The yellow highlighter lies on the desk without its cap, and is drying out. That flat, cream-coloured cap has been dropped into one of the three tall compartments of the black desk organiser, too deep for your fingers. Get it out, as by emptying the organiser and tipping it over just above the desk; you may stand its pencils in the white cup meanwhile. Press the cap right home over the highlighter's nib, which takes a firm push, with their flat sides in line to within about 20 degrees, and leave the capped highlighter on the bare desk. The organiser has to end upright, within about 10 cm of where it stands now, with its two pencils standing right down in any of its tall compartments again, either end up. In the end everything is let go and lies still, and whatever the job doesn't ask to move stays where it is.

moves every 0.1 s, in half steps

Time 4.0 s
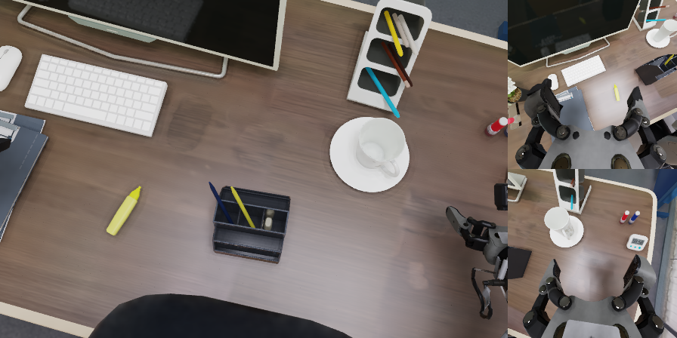C574 R595709294496560580600503503121e562700179 L403670320550558565579501438121e377677214

R476498500498492500460 L523514492499508494460
R451496501496484501460 L548528483498514488460
R409490501496472501460 L582552471494524479460e497494464
R382486502494464501460 L606566460493534473460e495490462
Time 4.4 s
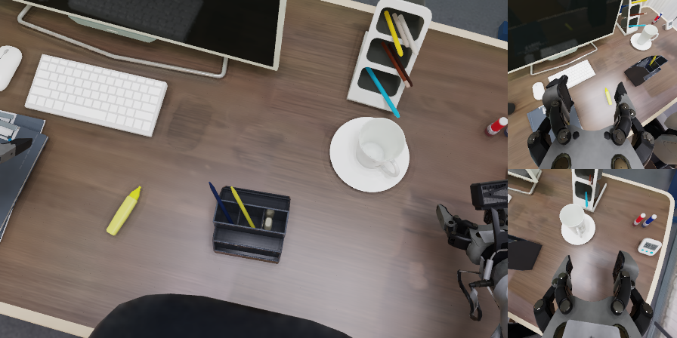C574 R583708294484562577598505517072e564700179 L415676317564552557569493428071e378678211

R368484502492460501460e536488499 L613582453489538474460
R370484502494460501467e552484505 L614578454489536472468
R372486499494458499483 L616574456490536469484
R370488500492458499493 L616572458490536469494
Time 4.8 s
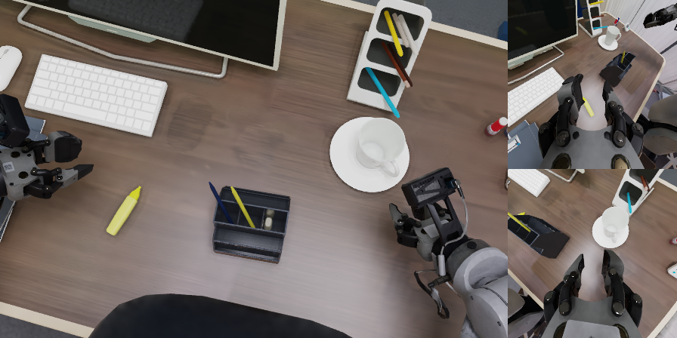C574 R556706294462565566590508543033e570698182 L438691307585540534545476414033e381680209

R368482502494458499500e545484547 L616572458490534469500e528526521
R368480502494458501500e551480556 L616570458490536469500e461472542
R376486501494460499500 L611564463491532475500
R374486501492460499500 L606570460493532483500e434436594
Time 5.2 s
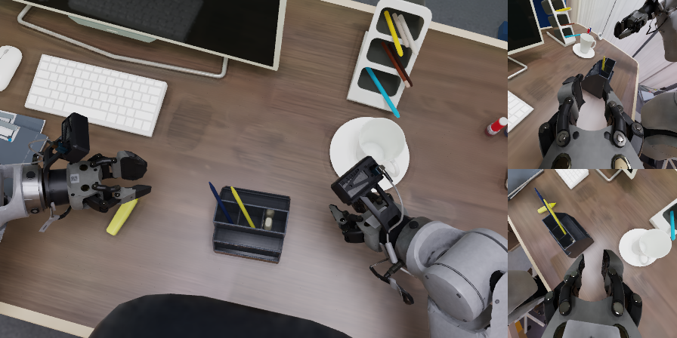C574 R530703294445568549574512566032e576695194 L460702302597522514521467408032e377678217

R366482502492458501500e509482590 L582554469492520491500e470466569
R367480504494458503500e507476594 L550530485496508499500
R390496508496468501500 L522506498
R400508510498474500500 L508500501e490486514
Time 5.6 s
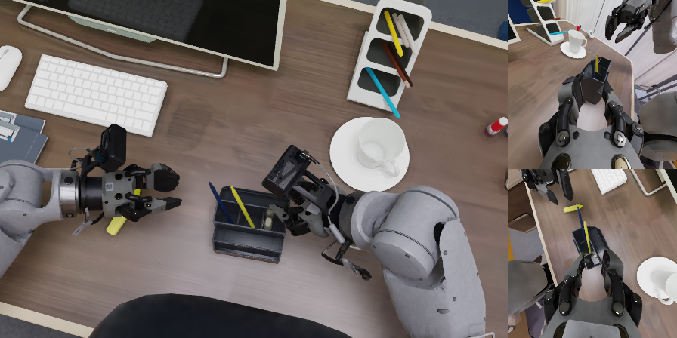C574 R506702294434569531555516582032e575693209 L469707299598519508514464408032e375675225

R432516508498486500500e500484543 Le483478517
R461516509e521480525 L498504498
R493514507 L500504498
R500506502
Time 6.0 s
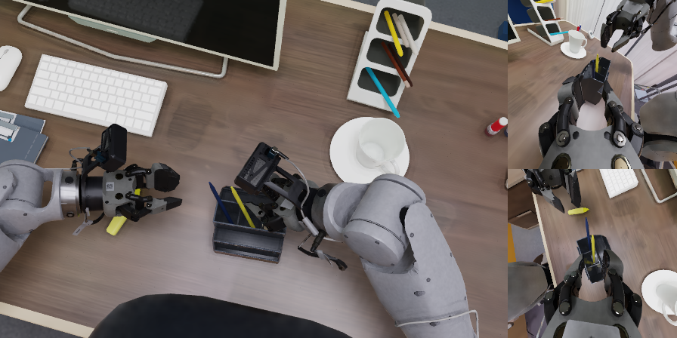C574 R499704296433569527551517584032e575691214 L469707299598520507514464408032e373673227

hold
hold
hold
hold
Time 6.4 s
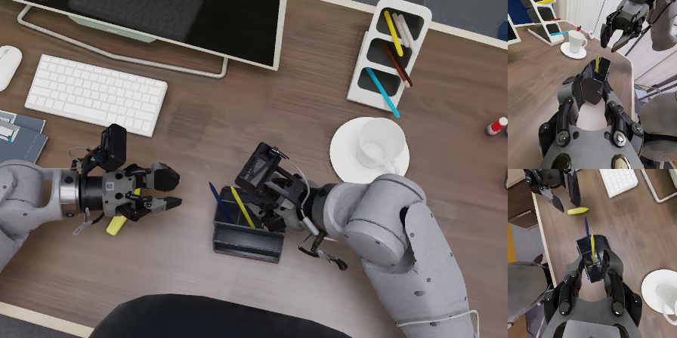C574 R499704296433569527551517584032e575691214 L469707299598519507514464408032e373672227

hold
R487508505
R473516509502500500500
R457530512e495494517
R450538515e492494522
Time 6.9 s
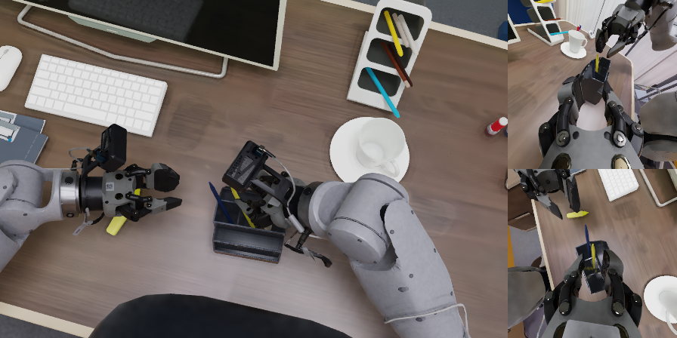C574 R493708298433568529552516584032e574691216 L469707299598520507514464408032e373672227

R466536512
R475524507
R486510503500498500468
R494504499500498500468
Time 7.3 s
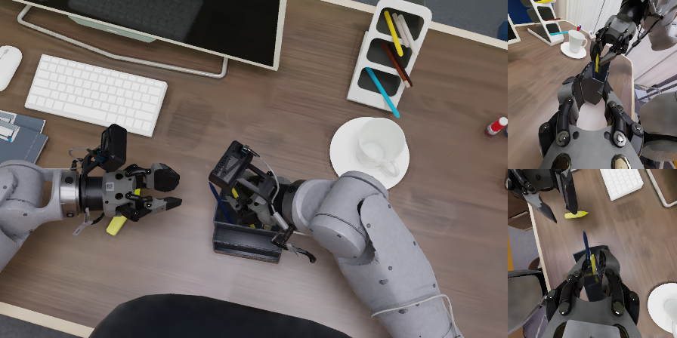C574 R489712299433569528551516584013e572690218 L469707299598520507514464408032e373672227

R498500500500500500480
R500500500500500500495
R498500500500500500495
R498500500500500500495
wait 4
R499474504
R496448509
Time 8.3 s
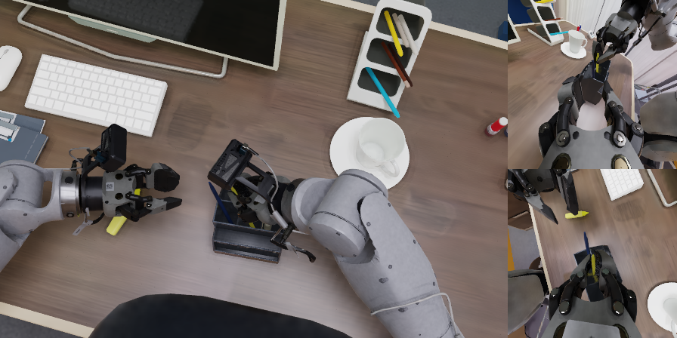C574 R489710300433569527552516584006e572689220 L469707299598520507514464408032e373672227

R491400516
R490372520e509450570
R493360526e516436576
R504374530506500497495
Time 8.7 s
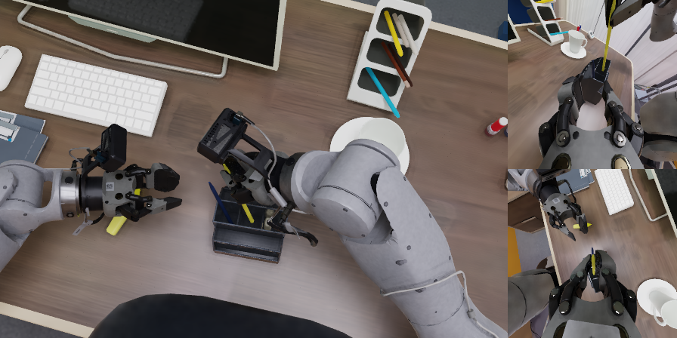C574 R487687303433569527551517584006e574681230 L469707299598520507514464408032e373672227

R547428544508502499495
R586474557510504500495e557460502
R620514567508510499495e576462482
R631524569509510494495
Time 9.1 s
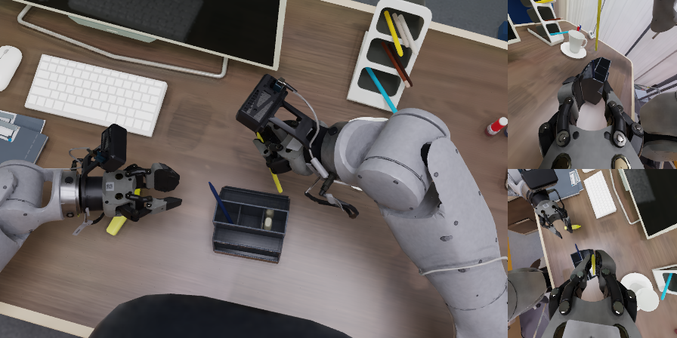C574 R503682314434567533553511584006e582674233 L469707299598520507514464408032e373672227

R632528567507510495495
R629524568508510499495
R629522568508510499495e536474487
R628524566508510499495e531472494
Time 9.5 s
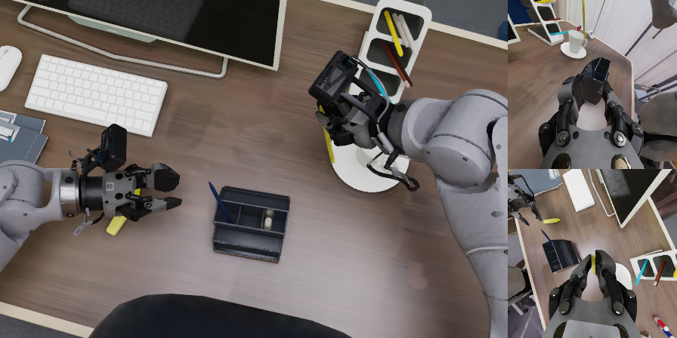C574 R527687327436566540557505582006e588670230 L469707299598520507514464408032e373672227

R628524564507508497495
R624526564508508499495
R590546548503508495495
R556570530497506493495
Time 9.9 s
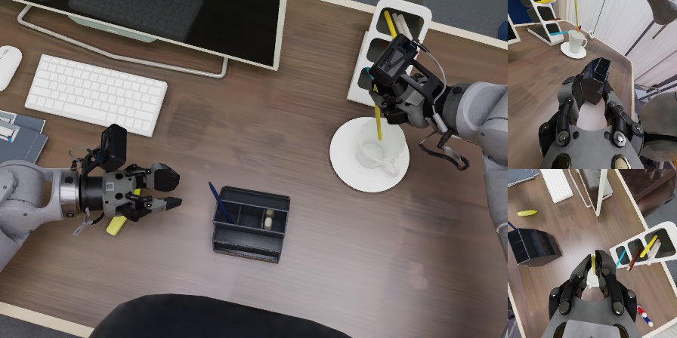C574 R548695338441566546561500579006e590667231 L469707299598520507514464408032e373672227

R515594514492500491495
R501606506490500490495
R492608499490500492495
R491604498490500492495
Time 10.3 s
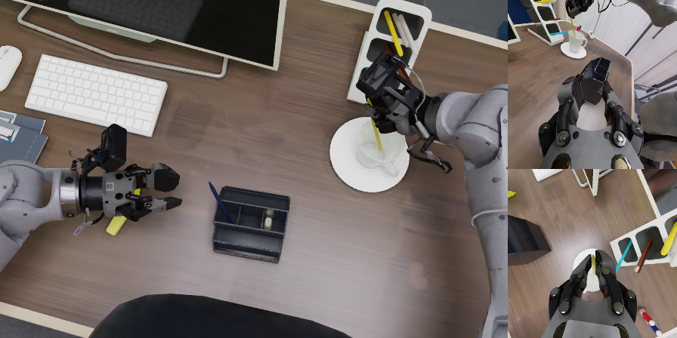C574 R549715339446573543561499579006e585669233 L469707299598520507514464408032e373672227

R493576497493500493495
R493548497495498497495
R496520499e501492506
R500508500e507490503
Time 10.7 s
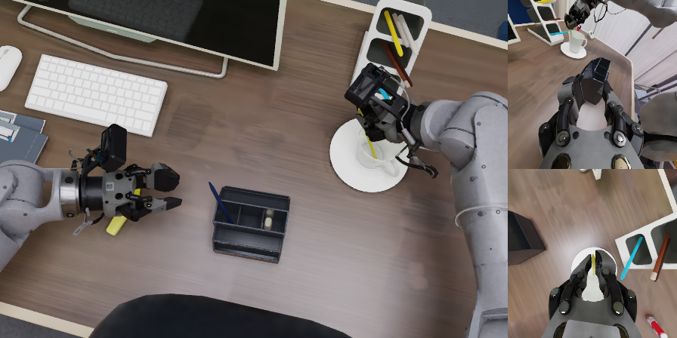C574 R548723339447575540560500580006e583670235 L469707299598520507514464408032e373672227

R504500501
R504500501
hold
hold
R502500500500502500527 L510502500
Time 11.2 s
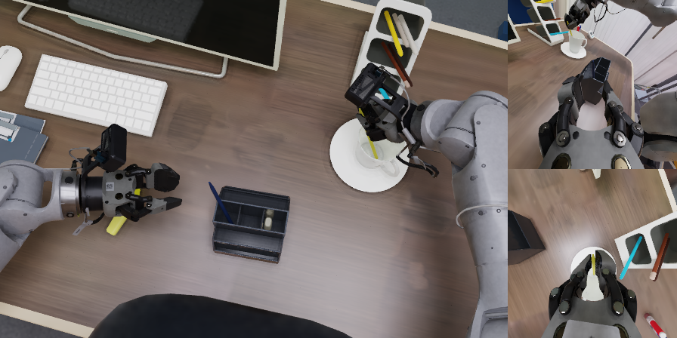C574 R548723339447575540561500579008e583669235 L469708299598520507514464408032e373673227

R502500500500502500527 L521504502
R500500498500500500521 L543506502e511508524
R500502498500500500505 L560508503498502500500e518512531
R511478492e523484492 L561508501
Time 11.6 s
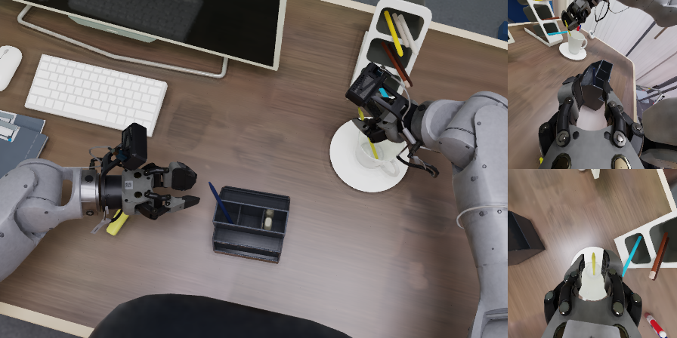C574 R548723339447575540561501579031e584669234 L478709300598520507514463408032e375674231

R519454484e536478485 L558506504
R535422471494506501540 L539504503
R537402460487512506540 L524502500e505500517
R519406448469534522532 L510502500500500500468e495490517
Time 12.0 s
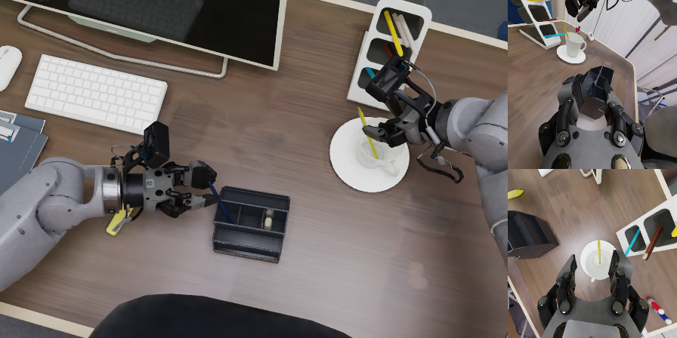C574 R553708332446575538567512573067e592665229 L485710300598520507514463408026e379677233

R499422437452554537513 L504502497500502500468
R480440426443558543500 L502502500500502500480
R480444424439560544500 L500500500500500500494
R474454426439560544500 L497470505500500500494e482476513
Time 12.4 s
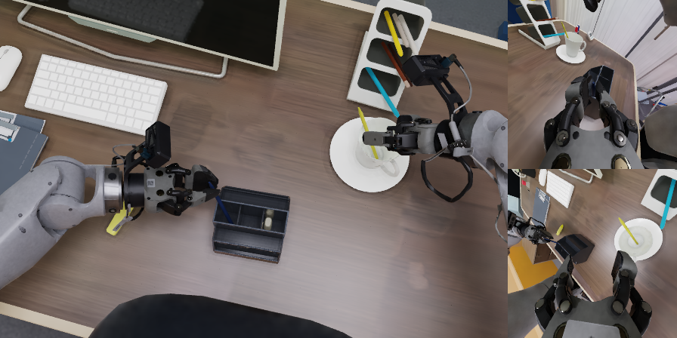C574 R549695318438571532578557524075e598665222 L485709300598520507514463408006e377675235

R472464428439560542500 L495442507500500500494e471462520
R466484429434558539500e524502453 L491398516
R461496434432558537500e518506456 L487372519
R460520438429558532500 L477366517509500506494
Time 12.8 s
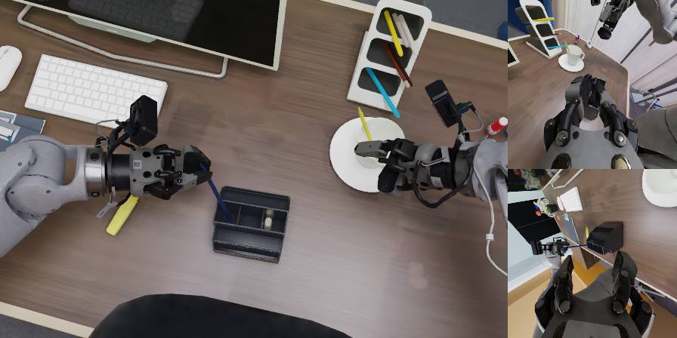C574 R542692305431567527555573459075e602666214 L482689304598520507514463408006e370664239

R452530440427556532500 L471382507514500512494
R441546444425552532500 L448430481534500528494e444388482
R446570437406562532500e554404484 L428476463551500543494e438356451
R442596427384574534500e538428487 L441500458540500537494
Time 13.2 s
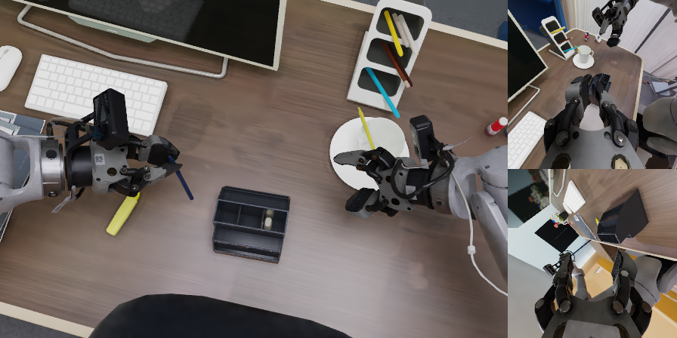C574 R532694300424560524529565430075e606662211 L472677301592536516521489403006e360645235

R433618413365584539500e524456489 L459504465527502527494e484488438
R424632408361582538500e511476496 L478502478515500516494
R415644406358578537500e503494504 L493496495
R423636415381560526500
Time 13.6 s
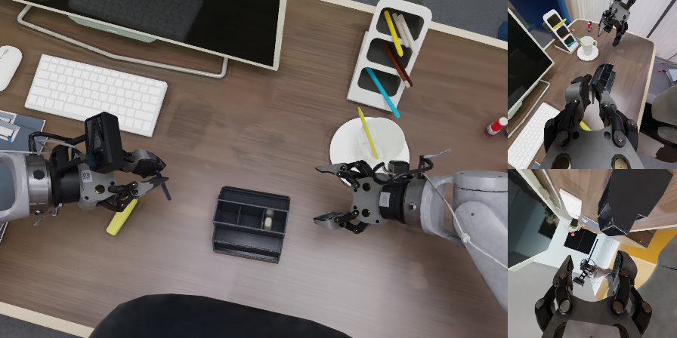C574 R523703296420555524495533406075e607659210 L468677298588543519521500402006e358644228

R435620425405540516500
R452584438438520507500e491504518
R476538468476502500500e499492514
hold
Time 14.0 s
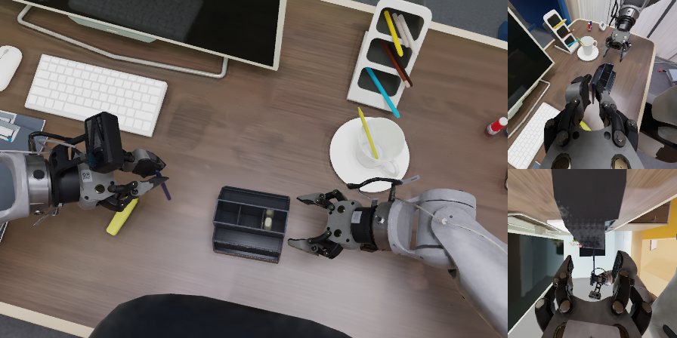C574 R515716287419557515481499402075e606660212 L468677298588543519521500402006e358644228

hold
hold
hold
R486508501
R472518503
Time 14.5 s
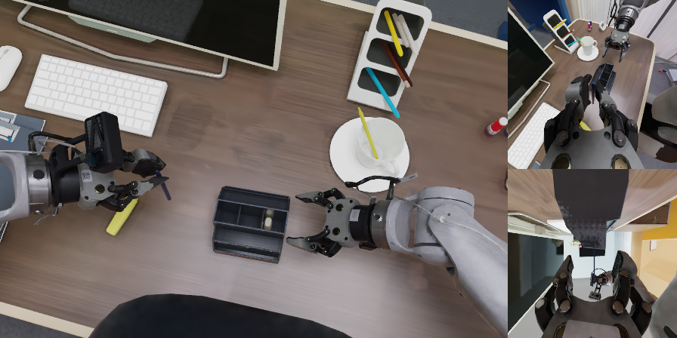C574 R514717288420558515482500402075e605660213 L468677298588543519521500402006e358644228

R454532504502500500500
R442542505
R449532501
R465520500
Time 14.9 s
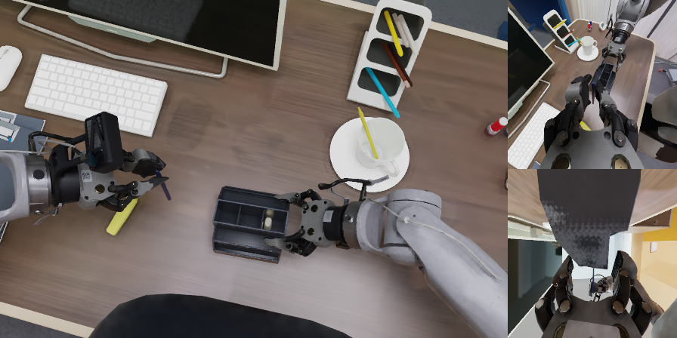C574 R505723289420558515482500402075e601665217 L468677298588543519521500402006e358644228

R484508503500500500460
R494504499500500500460
R500502500500500500460
R500502500500500500460
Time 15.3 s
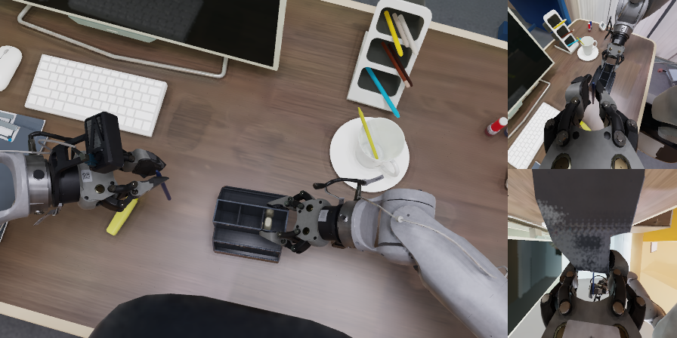C574 R504723289420558515482501402049e600666218 L468677298588543519521500402006e358644228

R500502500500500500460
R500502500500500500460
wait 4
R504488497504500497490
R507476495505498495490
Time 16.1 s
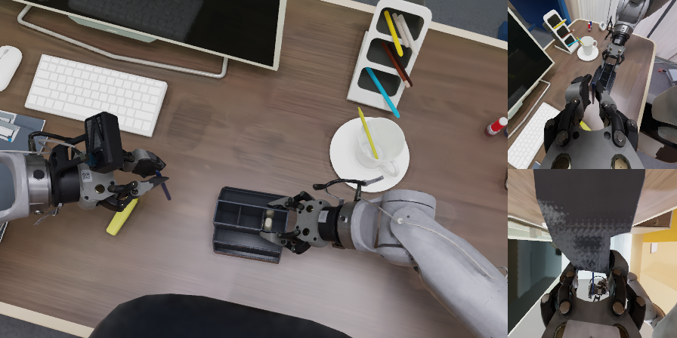C574 R504723288421559515482502402049e601665217 L468677298588543519521500402006e358644228

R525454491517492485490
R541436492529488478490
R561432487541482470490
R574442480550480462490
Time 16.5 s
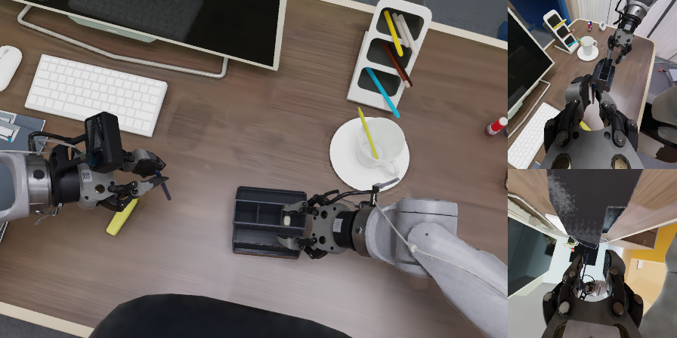C574 R513714286431569522495526404028e607657211 L468677298588543519521500402006e358644228

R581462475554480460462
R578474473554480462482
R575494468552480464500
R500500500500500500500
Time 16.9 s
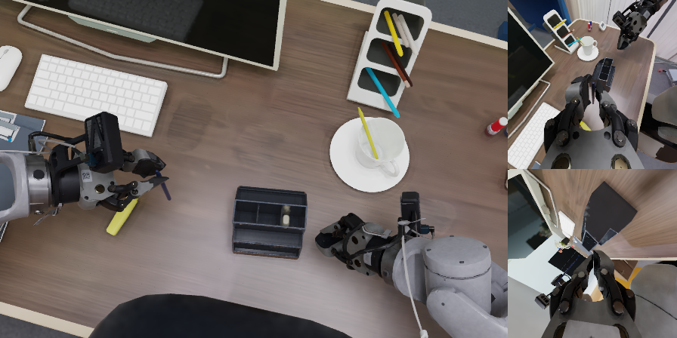C574 R527710282444574538515554417000e613650199 L468677298588543519521500402006e358644228

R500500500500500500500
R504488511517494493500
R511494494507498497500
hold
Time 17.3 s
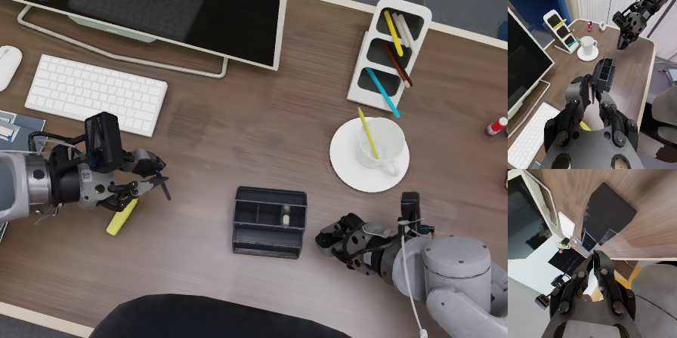C574 R527710283445573540517557419000e613650199 L468677298588543519521500402006e358644228

hold
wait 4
R497502505487502508540
R496506509475506517540
R495512525459512530540
